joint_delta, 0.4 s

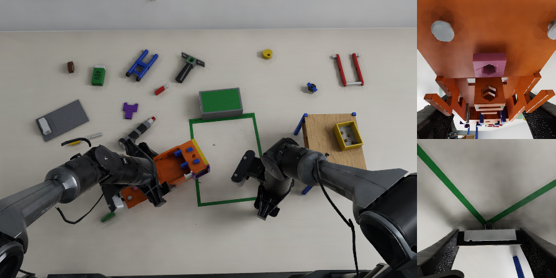R joints 35 105 -49 -4 45 -23, 220 -160 21, -5 -9 -99, 87 -49 0, 80. L joints -23 97 -39 -54 24 -94, 265 106 67, 23 -44 -87, 89 46 0, 80. Camera 3 3 850, 41 -1 -91, -2 -100 0

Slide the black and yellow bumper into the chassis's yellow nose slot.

R501497502502506504459 L515490511501501503459
